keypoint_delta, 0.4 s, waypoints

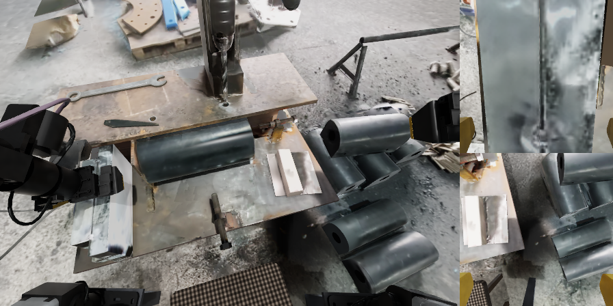R 353 251 209, -2 89 46, 100 1 1, 94. L -319 421 174, -8 97 24, 96 1 27, 94. Camera 551, -1 84 55, 100 1 0

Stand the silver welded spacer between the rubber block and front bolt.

L498515502505501492504504494
